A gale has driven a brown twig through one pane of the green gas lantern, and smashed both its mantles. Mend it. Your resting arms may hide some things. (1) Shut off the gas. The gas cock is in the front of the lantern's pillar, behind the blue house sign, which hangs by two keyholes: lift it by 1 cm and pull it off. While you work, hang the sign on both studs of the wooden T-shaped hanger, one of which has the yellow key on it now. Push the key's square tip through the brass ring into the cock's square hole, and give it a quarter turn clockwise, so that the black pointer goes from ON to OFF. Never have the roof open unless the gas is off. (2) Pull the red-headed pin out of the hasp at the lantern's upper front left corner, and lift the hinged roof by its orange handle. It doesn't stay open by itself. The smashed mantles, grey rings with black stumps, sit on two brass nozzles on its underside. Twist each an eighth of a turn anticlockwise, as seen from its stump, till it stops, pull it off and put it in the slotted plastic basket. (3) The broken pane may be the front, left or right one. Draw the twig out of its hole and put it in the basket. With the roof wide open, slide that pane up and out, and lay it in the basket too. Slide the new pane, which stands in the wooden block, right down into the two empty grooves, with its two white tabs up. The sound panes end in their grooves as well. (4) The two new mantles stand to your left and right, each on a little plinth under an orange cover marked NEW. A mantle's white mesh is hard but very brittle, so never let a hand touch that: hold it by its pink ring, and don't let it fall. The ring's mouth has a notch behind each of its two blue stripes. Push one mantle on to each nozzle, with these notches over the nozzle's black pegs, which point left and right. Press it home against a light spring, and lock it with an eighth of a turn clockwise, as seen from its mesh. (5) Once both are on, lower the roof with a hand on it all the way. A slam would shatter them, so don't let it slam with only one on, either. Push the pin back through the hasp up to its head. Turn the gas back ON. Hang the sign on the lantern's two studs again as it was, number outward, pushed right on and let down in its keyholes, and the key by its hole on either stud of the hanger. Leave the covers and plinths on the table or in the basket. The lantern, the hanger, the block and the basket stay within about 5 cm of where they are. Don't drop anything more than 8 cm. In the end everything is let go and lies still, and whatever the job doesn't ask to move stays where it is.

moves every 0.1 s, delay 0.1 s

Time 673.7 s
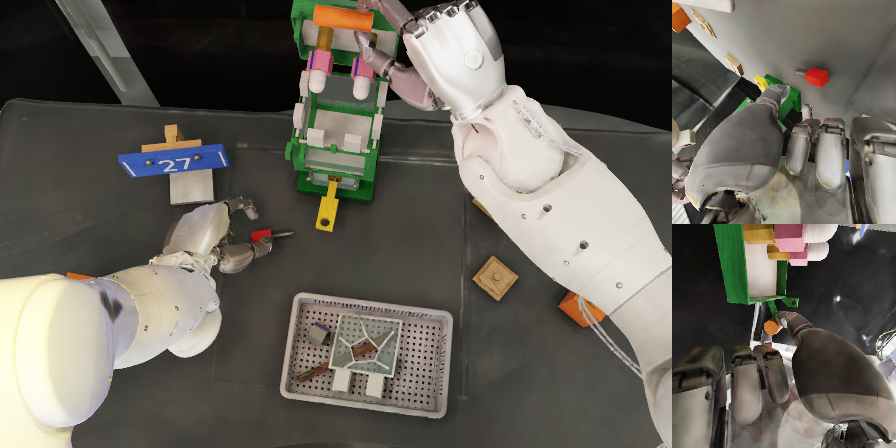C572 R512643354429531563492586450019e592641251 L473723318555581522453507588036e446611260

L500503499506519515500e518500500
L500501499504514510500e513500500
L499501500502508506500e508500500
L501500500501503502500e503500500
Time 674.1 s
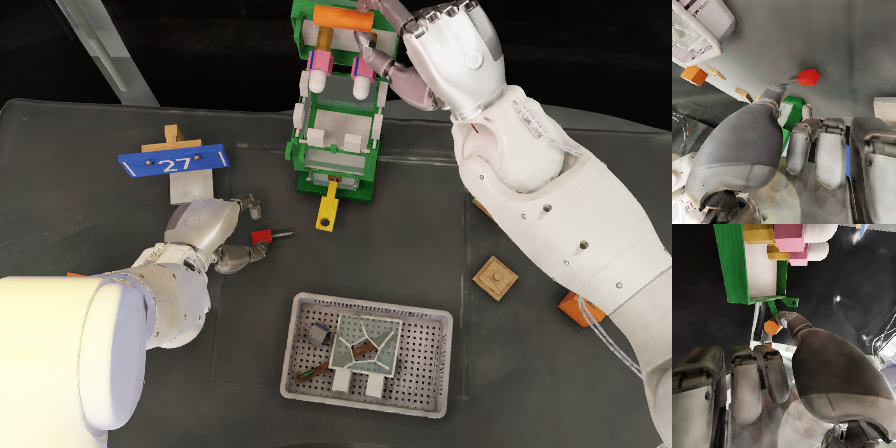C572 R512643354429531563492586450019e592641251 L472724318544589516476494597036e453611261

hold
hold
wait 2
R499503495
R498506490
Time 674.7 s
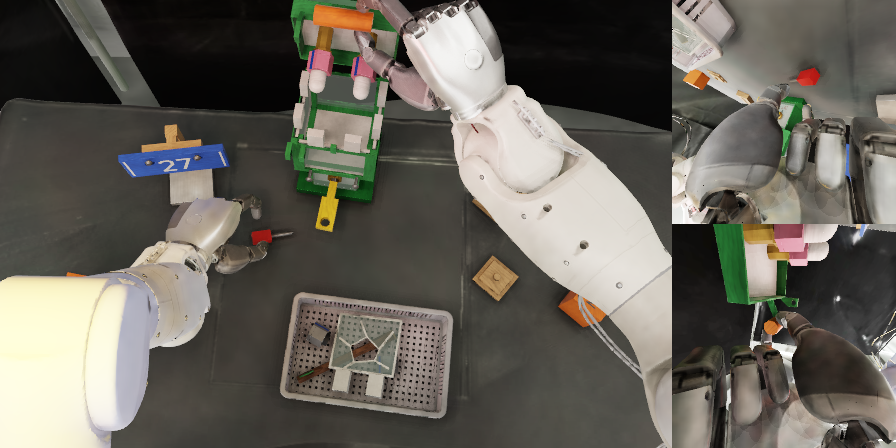C572 R512643353429531563492586450019e592641251 L473724318543589516478493597036e453611261

R498507488
R498507488
R498508488
R497508488e507510493
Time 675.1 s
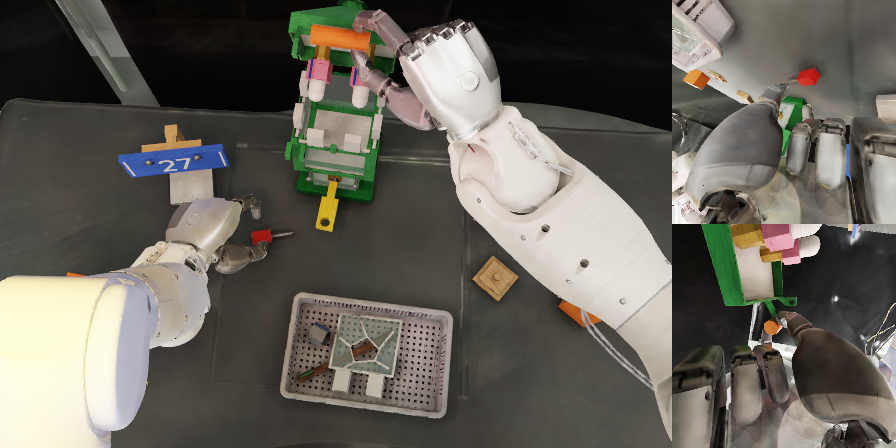C572 R511645348429530563492586450019e595642249 L473724318543589516478493597036e453611261

R498507489e505512493
R498508490
R498509490
R498510489
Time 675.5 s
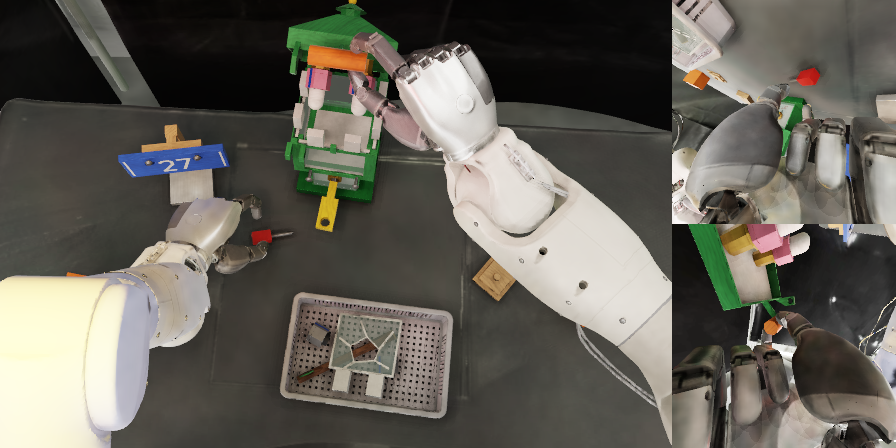C572 R511648344429531563492586450019e598645246 L473724318543589516478493597036e453611261

R498511489
R498511490
R498510490e503513493
R498509491e503514493
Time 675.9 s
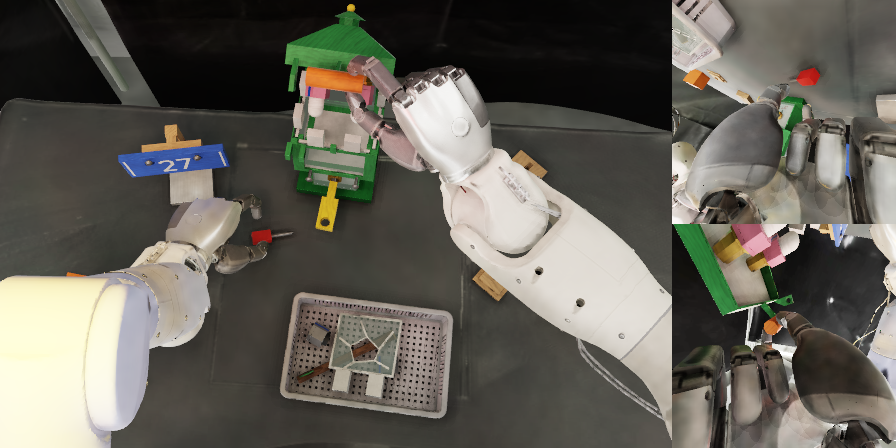C572 R510652339429530563492586450019e599647245 L473724318543589516478493597036e453611261

R498511492
R498512492
R498513492
R499513492
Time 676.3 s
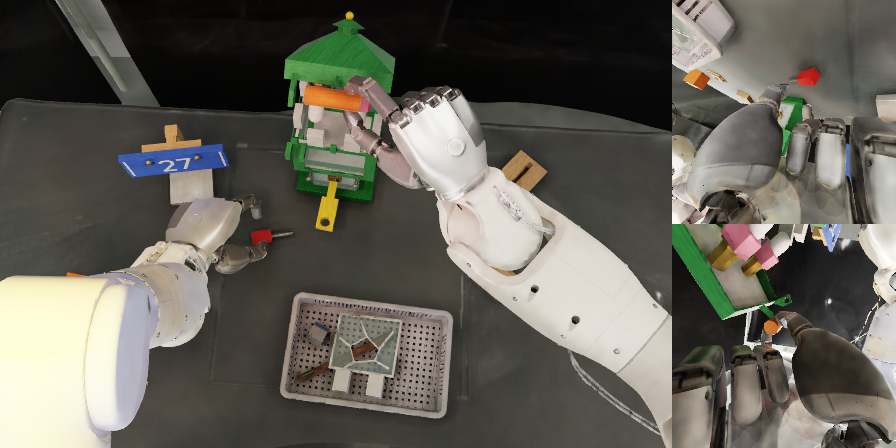C572 R509656336429530563492586450019e600651242 L473724318543589516478493597036e453611261

R499513492e501513493
R498513492e500515493
R499512493
R499512495
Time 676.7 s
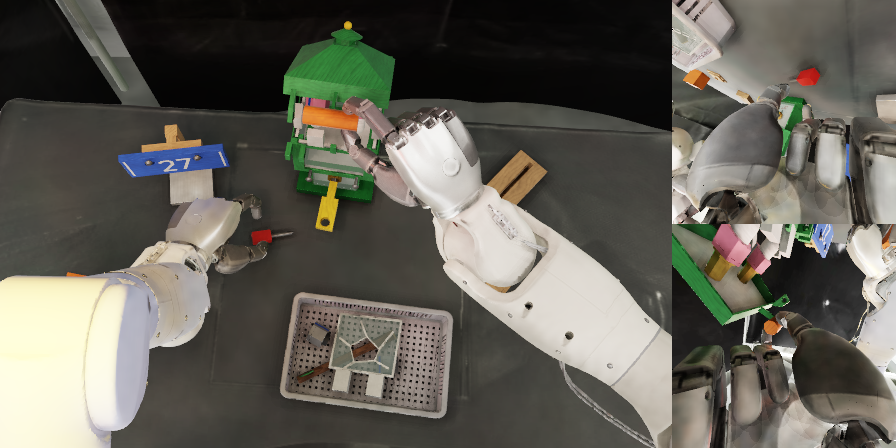C572 R509661332429531563492586450019e601655240 L473724318543589516478493597036e453611261

R499513495
R499514495
R499514496e498514493
R499514496e497516492
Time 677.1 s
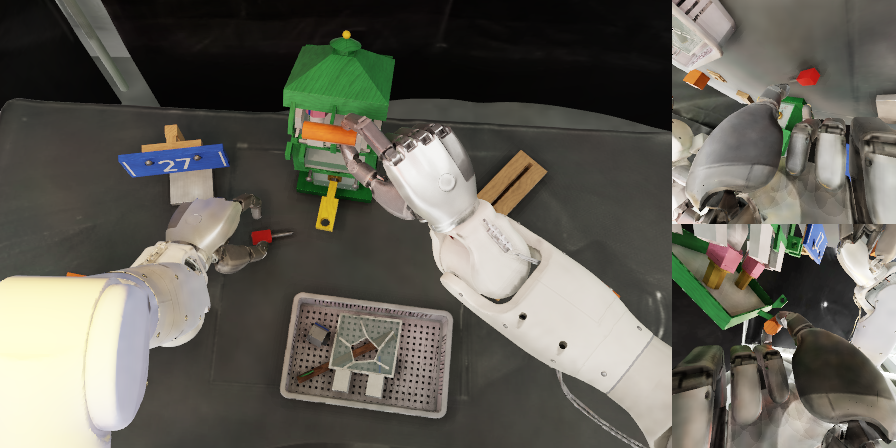C572 R508666330429530563492586450019e600657239 L473724318543589516478493597036e453611261

R499515495
R499511496
R499512497
R499514498
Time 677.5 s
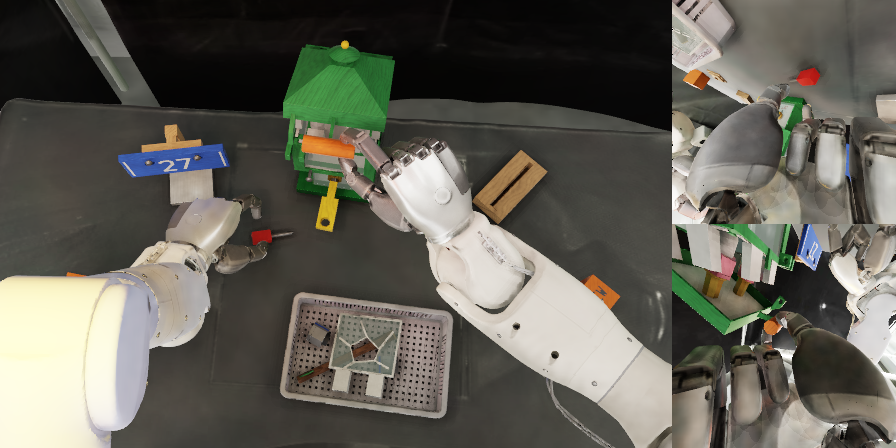C572 R508671328429531563493586450019e600661237 L473724318543589516478493597036e453611261

R500514499e495514494
R500513499e494516492
R499514498
R499512499
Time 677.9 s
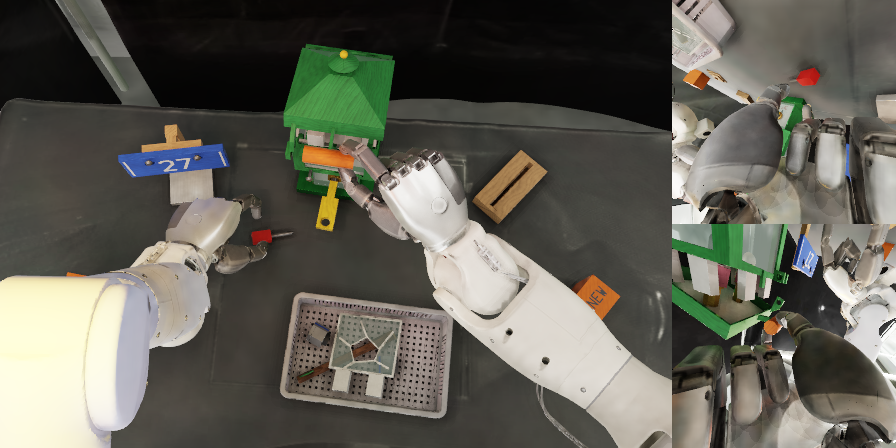C572 R508677327429531563493586450019e598666235 L473724318543589516478493597036e453611261

R500510499
R500508499
R500507500e495510495
R500507500e494512494
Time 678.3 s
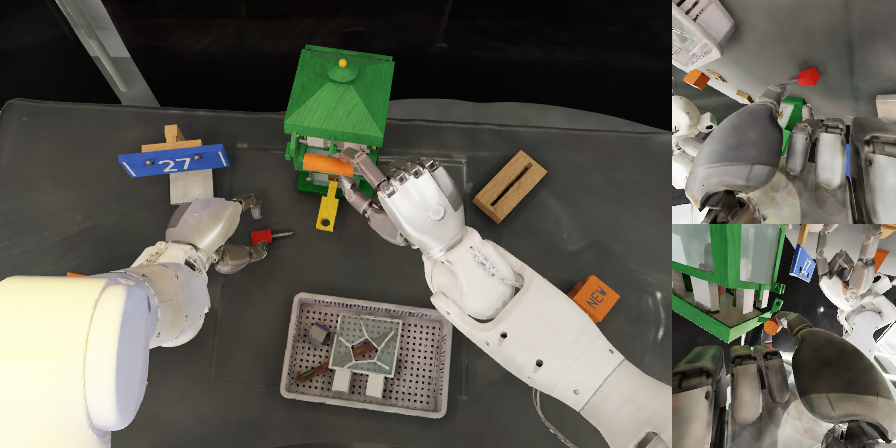C572 R508681327429531563493586450019e597668234 L473724318543589516478493597036e453611261

R499507500
R499506501
R500504501
R500504500
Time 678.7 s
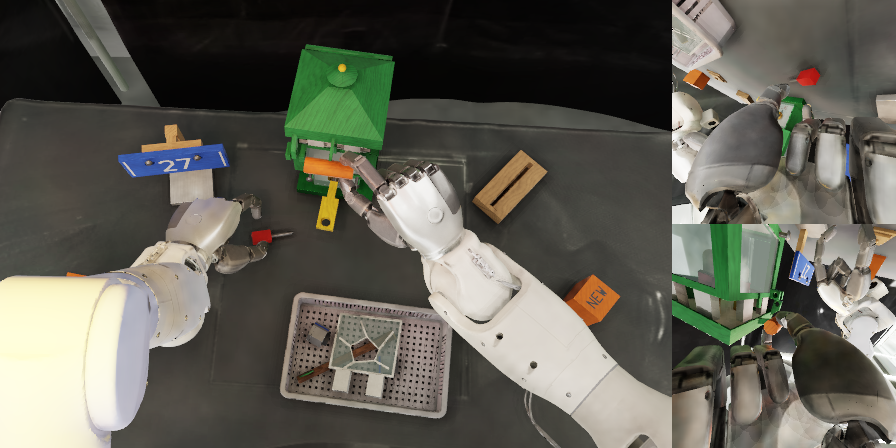C572 R508685327429531563493586450019e595671232 L473724318543589516478493597036e453611261

R499504500e495508495
R499502500e495509494
R499502500
R499502501
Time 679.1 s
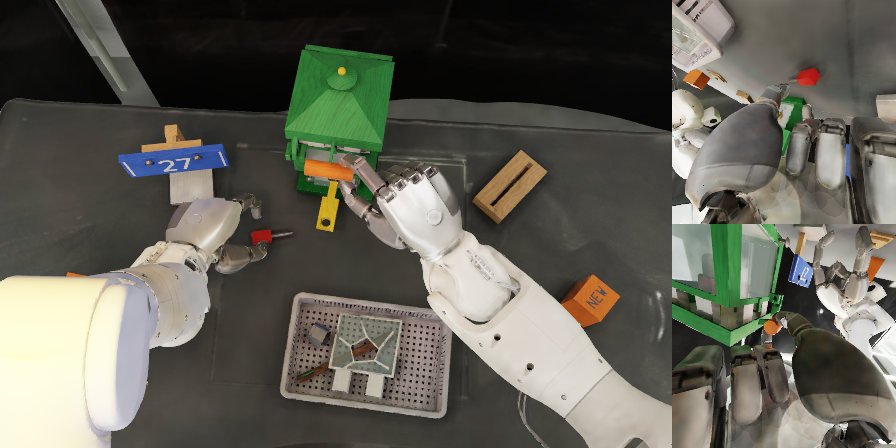C572 R508686327429531563493586449019e594674231 L473724318543589516478493597036e453611261

R499502501
R499502500
R499503500
R499503500e495508495
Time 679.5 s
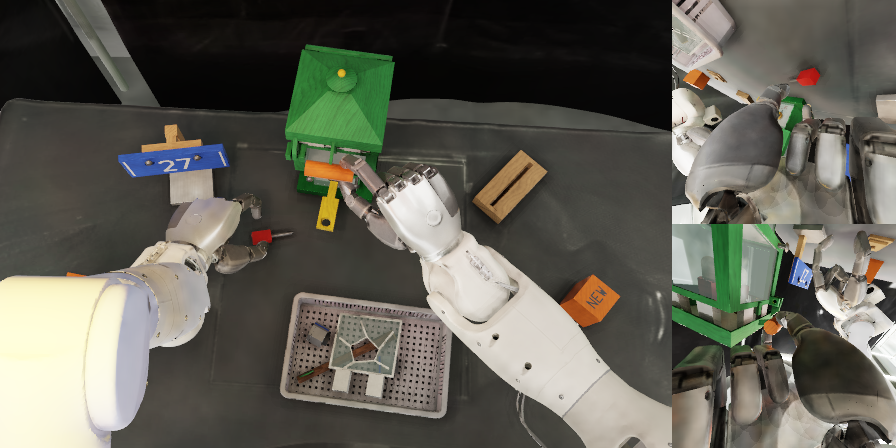C572 R508688327429531563493586449019e593674231 L473724318543589516478493597036e453611261

R499502500e495508495
R499503500
R499502500
R499502501
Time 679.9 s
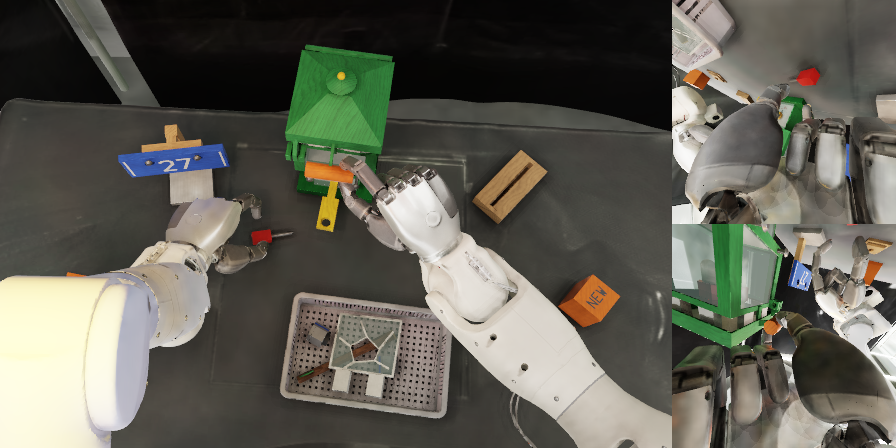C572 R508689327429531563493586449019e591676230 L473724318543589516478493597036e453611261

R500502501
hold
Re497504497
Re497504497
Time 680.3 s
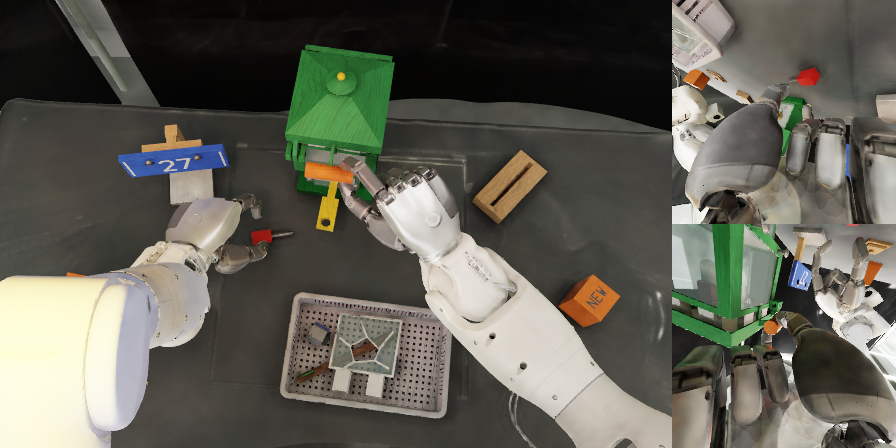C572 R508689327429530563492586450019e591677230 L473724318543589516478493597036e453611261

hold
hold
hold
R499501500499500500522
R499501500499500500522
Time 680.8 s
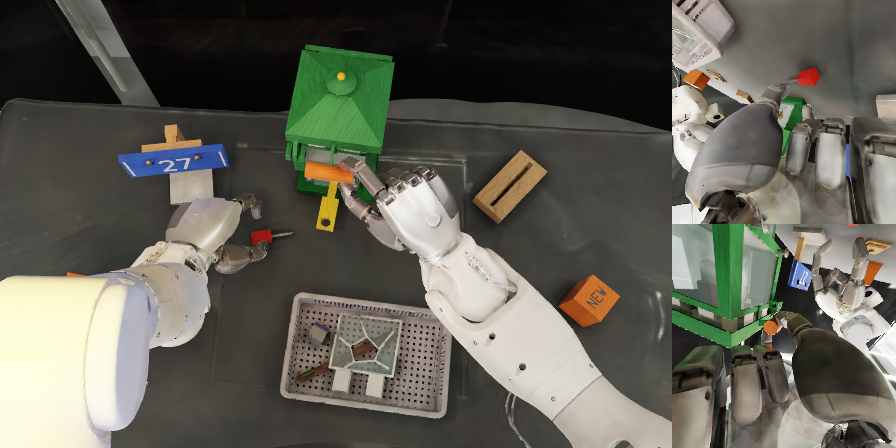C572 R508690327429530563492586450019e590677229 L473724318543589516478493597036e453611261

R499501500499500500516
hold
hold
hold
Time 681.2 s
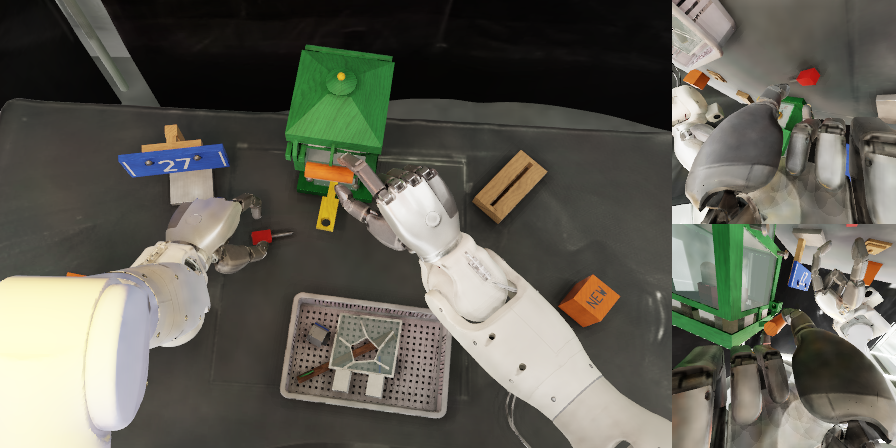C572 R508690327429531563492586449035e591677229 L473724318543589516478493597036e453611261

hold
R503499498500500500505
R506497495500500500505
R507497495
R506498495
R505498496
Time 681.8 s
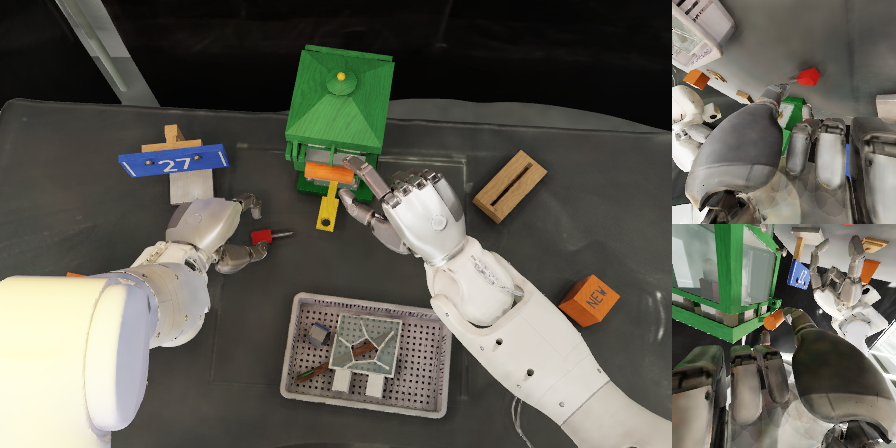C572 R510689326429531563492586449038e593677228 L473724318543589516478493597036e453611261

R505499496
R504499497e502504493
R505495496500500500505e503503492
R505491494500500500505
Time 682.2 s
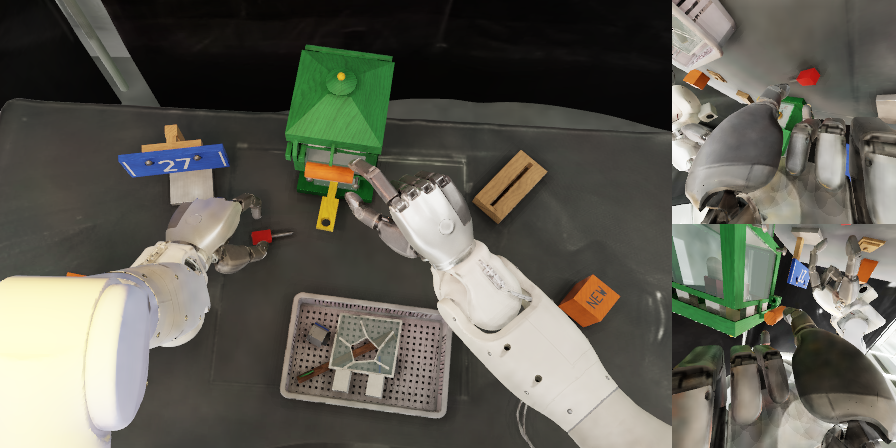C572 R512688324429531563492586449039e595677225 L473724318543589516478493597036e453611261

R507489495
R506491496
R503496498
hold
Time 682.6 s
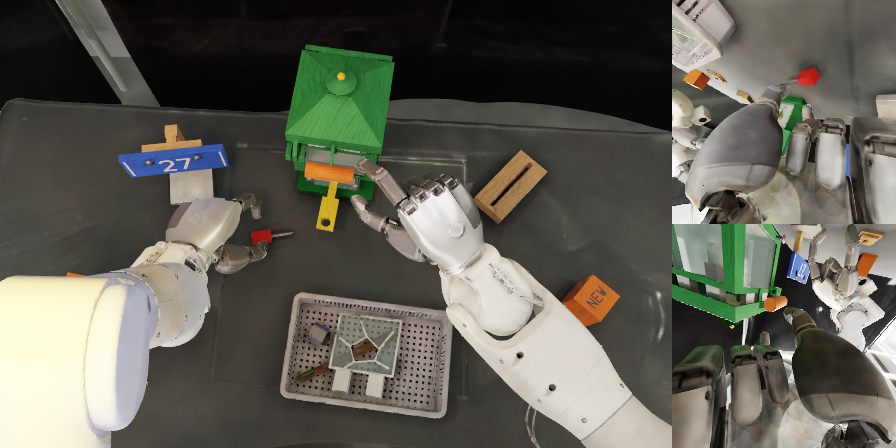C572 R514684322429531563492586449042e598676223 L473724318543589516478493597036e453612261

hold
hold
L500506501
L500512501
L500514500
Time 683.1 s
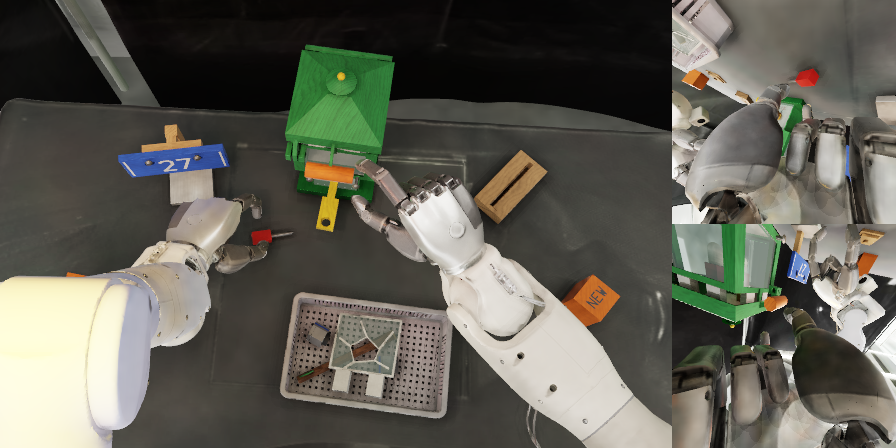C572 R514684322429531563492586449042e598676223 L473726319543589516478493597036e453613261

L500513500e485512502
L500513500e482512501
L498512501
L500508500
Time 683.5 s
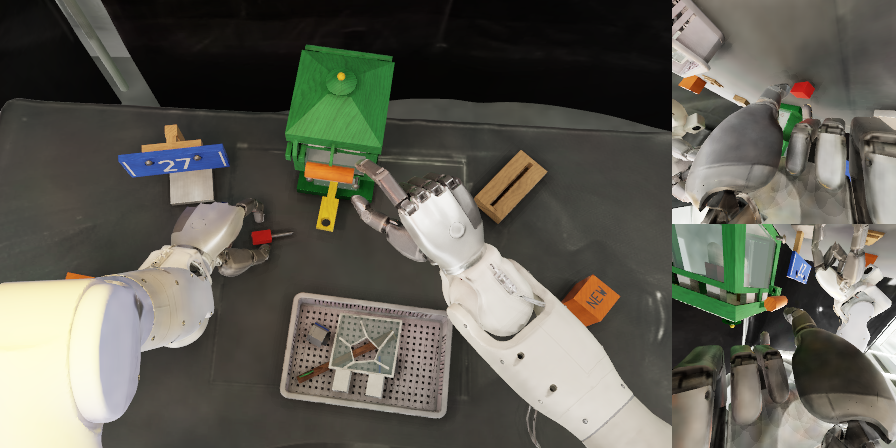C572 R514684322429531563492586449042e598676223 L473731319543589516478493597036e449618262

L500507500
L500508500e490509500
L500506499e488507500
L498502500500500500463
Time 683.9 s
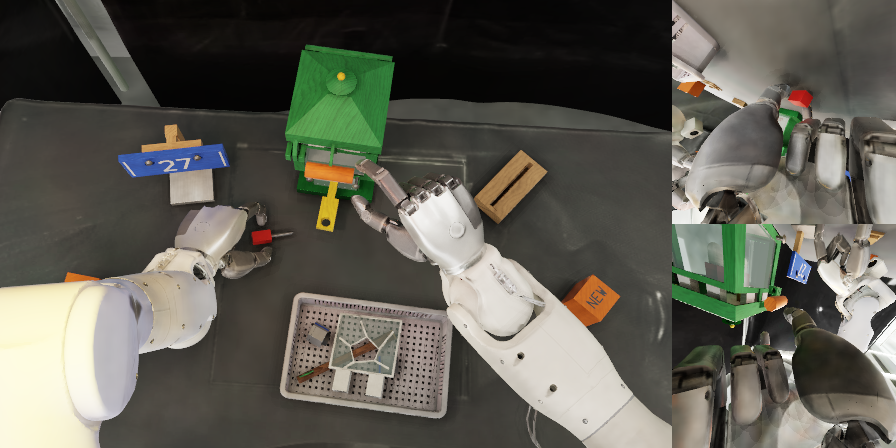C572 R514684322429531563492586449042e598676223 L473734319543589516478493597036e447621262

L500501500500501500463
L500501500500501500488
L500500500500500500488
L500500499500500500488
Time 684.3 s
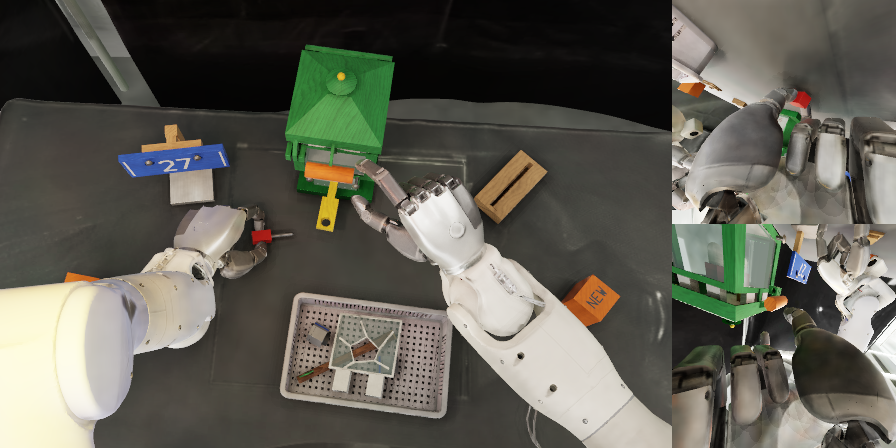C572 R514684322429531563492586449042e598676223 L473734319543589516479493597014e446622262

L499494500
L499488500
L500488501
L500488500
